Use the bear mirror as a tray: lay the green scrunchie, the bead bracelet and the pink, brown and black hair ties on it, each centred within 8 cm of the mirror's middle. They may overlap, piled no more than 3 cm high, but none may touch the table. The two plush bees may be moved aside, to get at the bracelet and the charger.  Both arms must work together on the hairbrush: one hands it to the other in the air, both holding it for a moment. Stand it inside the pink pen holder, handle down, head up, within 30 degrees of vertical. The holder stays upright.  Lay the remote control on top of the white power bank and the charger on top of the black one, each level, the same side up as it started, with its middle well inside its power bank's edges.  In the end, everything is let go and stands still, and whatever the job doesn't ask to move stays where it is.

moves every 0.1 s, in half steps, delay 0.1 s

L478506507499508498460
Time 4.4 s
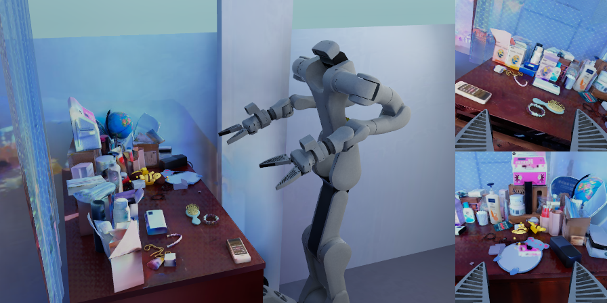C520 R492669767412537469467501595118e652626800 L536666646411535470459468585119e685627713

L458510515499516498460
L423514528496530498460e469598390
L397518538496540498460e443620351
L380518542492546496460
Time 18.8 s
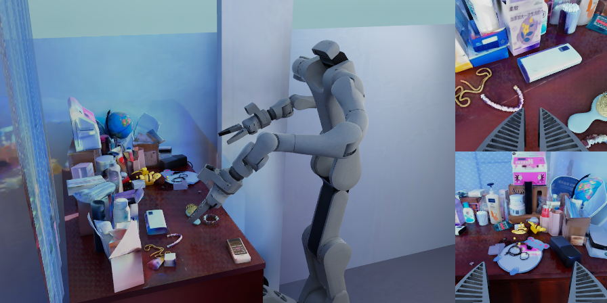C520 R492669767412537469467501595118e652626800 L465695615437577512518500598019e600609611

L500502474
L499498486
L498498494
L499500496
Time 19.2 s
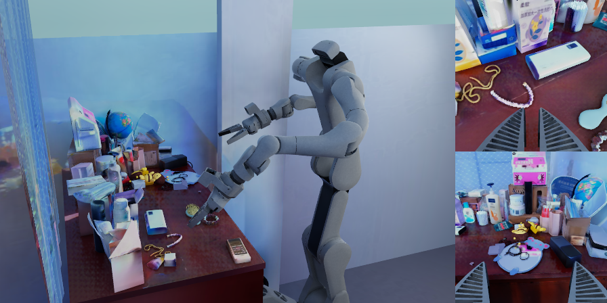C520 R492669767412537469467501595118e652626800 L466696609437576511518500598019e600608611

L499500496
hold
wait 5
L480506503500498500506
L462512507502496499506
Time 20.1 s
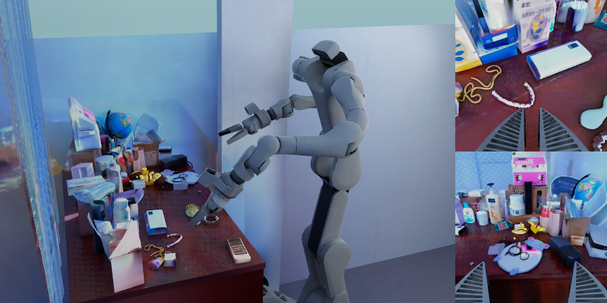C520 R492669767412537469467501595118e652626800 L465697609437577511518501598020e598608611

L442516513502494499500
L433518515500492500500
L444522516500494500500
L463528514
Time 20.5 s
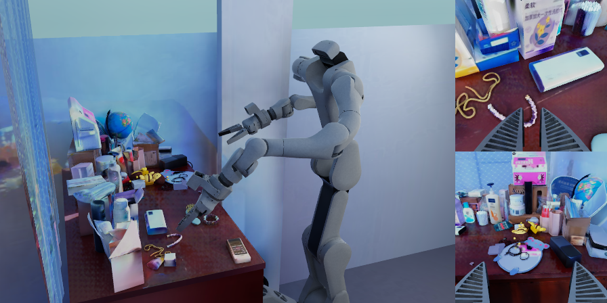C520 R492669767412537469467501595118e652626800 L455701610437577508513500599024e589611615

L479526506
L491522505
L497516502
L502516503
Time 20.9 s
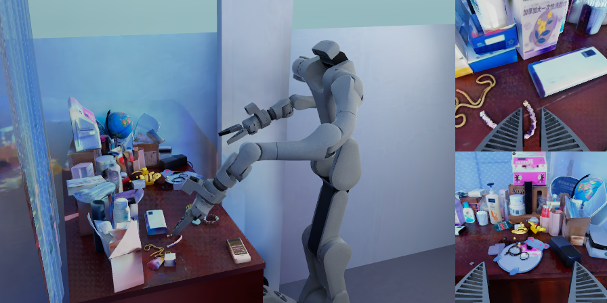C520 R492669767412537469467501595118e652626800 L451705611436577508513501599024e584613617

L502514503
L502512503
L502508503
L502504503
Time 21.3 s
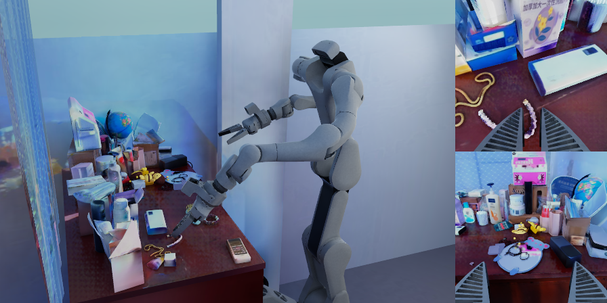C520 R492669767412537469467501595118e652626800 L451707611436577508513500599024e584613618

L502504503
L502504503
L502504503
L502504503
L501504502
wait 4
L502502499500498500483
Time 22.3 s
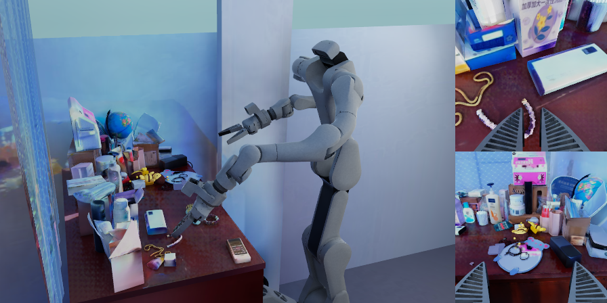C520 R492669767412537469467501595118e652626800 L451707611436577508513500599024e584613618

L501500502500498500483
L501500504500500500495
hold
hold
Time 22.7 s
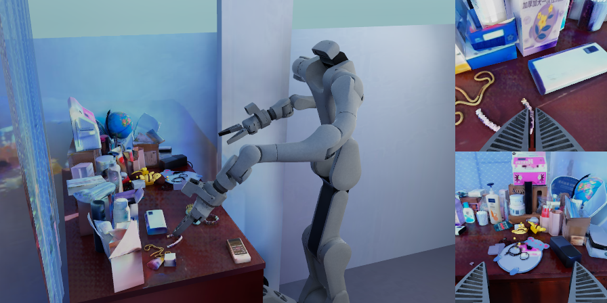C520 R492669767412537469467501595118e652626800 L451707611436577507512501599006e584613618

hold
L500482503
L501464502
L498438507
L494422512
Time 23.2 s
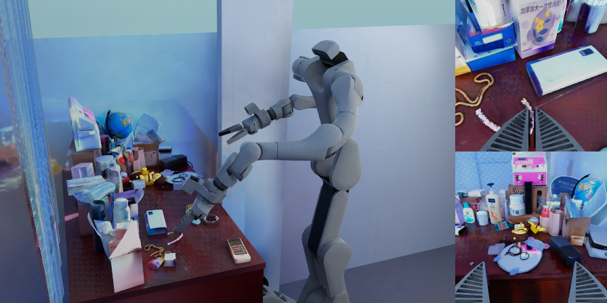C520 R492669767412537469467501595118e652626800 L452704612437577508512500599006e585612617

L493430521
L494442525
L496458521
L497470515
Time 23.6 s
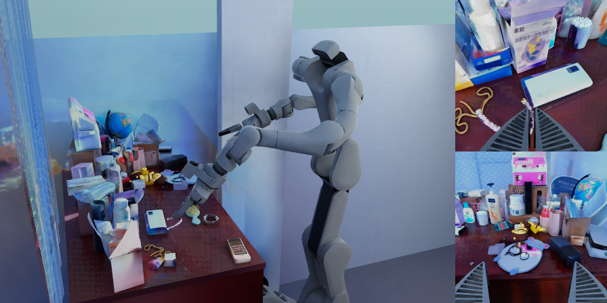C520 R492669767412537469467501595118e652626800 L451693616437577507512501599006e586610616

L498482507
L498490504
L498494501
L497494500
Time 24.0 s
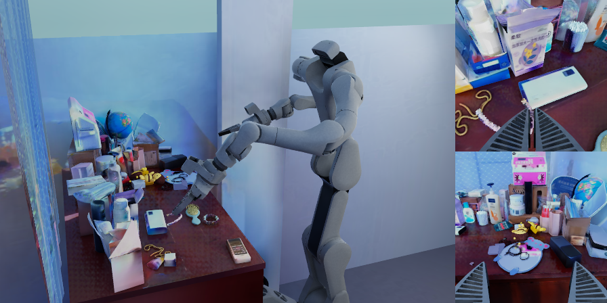C520 R492669767412537469467501595118e652626800 L451689617437577507512501599006e586609615

L497494500
L497494500
L498496501
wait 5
L497498522
L495498545
L494506586
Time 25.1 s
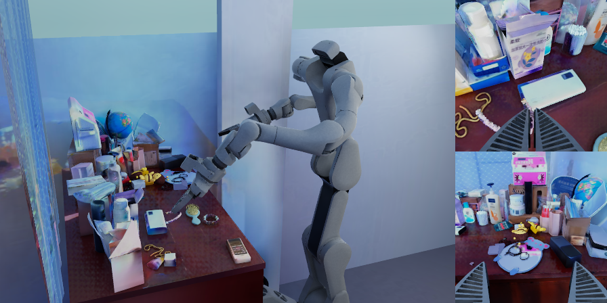C520 R492669767412537469467501595118e652626800 L450688620436577507512501599006e585610616

L494510612
L495512632502504499500
L494512637
L494510640
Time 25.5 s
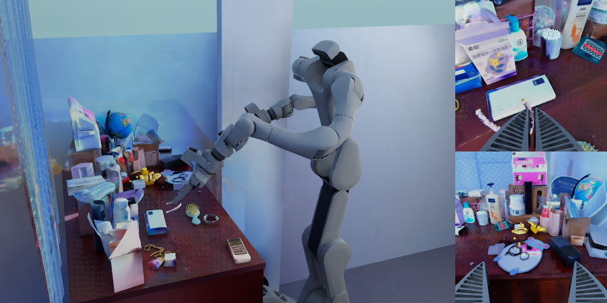C520 R492669767412537469467501595118e652626800 L448688640436576506512501599006e582618621

L492510641502506499500e461532541
L490510643502506499500e459524542
L483496630
L483494636
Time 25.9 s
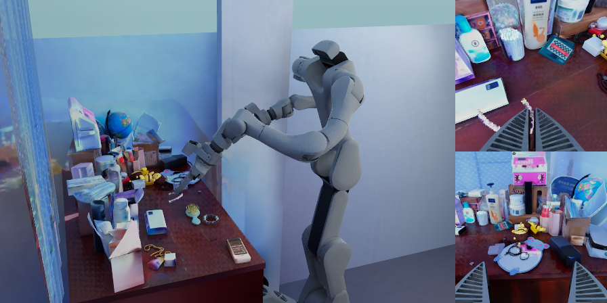C520 R492669767412537469467501595118e652626800 L447690666437577508514501599006e574625630

L492504641
L492506641504504499500e455510559
L494508640e455498556
L480494623
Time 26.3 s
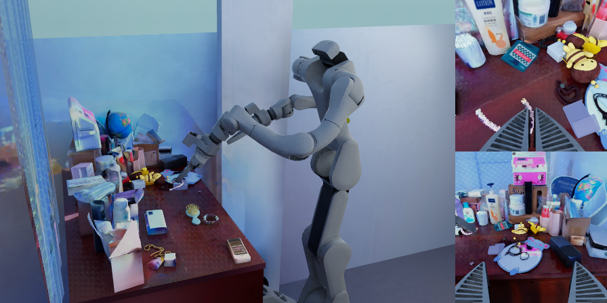C520 R492669767412537469467501595118e652626800 L445690694437577510516500599006e565630643

L482494629501502502500
L486498636
L483496630
L484496628
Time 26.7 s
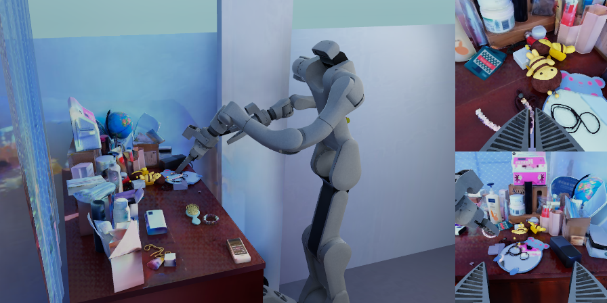C520 R492669767412537469467501595118e652626800 L443691719437577511517500599006e557630657

L484496628
L487516600498502501500
L490536574
L492546532
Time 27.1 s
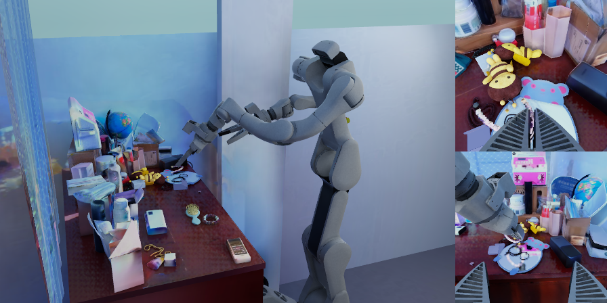C520 R492669767412537469467501595118e652626800 L441694741437577511518501598006e551627672

L495544509
L496538495
L498534494
L498520494
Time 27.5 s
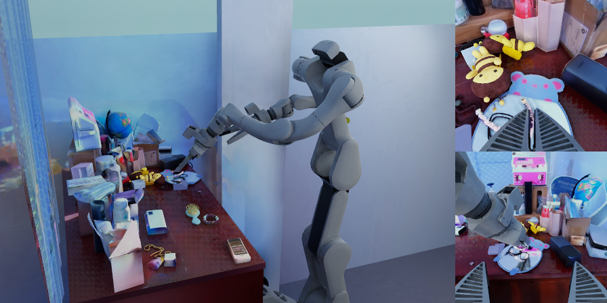C520 R492669767412537469467501595118e652626800 L440700744437577511518500598006e551627675

L499510496e507510502
L499506496
L503506500
L500504500
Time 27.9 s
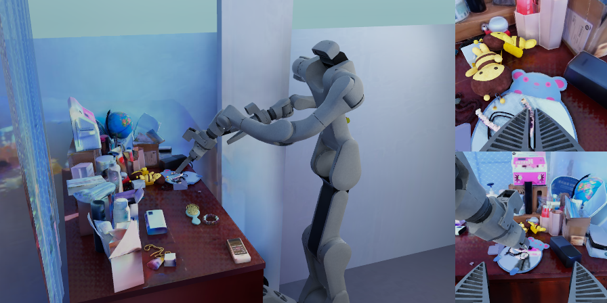C520 R492669767412537469467501595118e652626800 L440702744437577511517501598006e552628676

hold
L498502497
L499502496
L499502496
L499502496
L499502496
L499502496
L498502497
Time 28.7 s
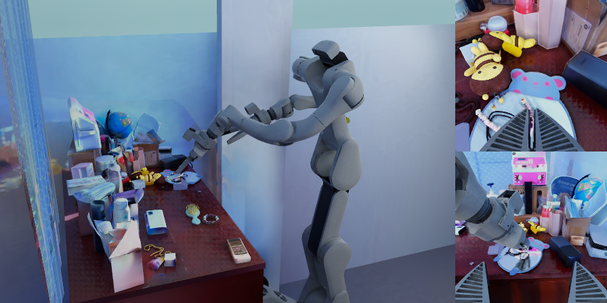C520 R492669767412537469467501595118e652626800 L440703744437577511518500598006e552629676

hold
hold
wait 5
L500498500501500502512
L500496500501500502512
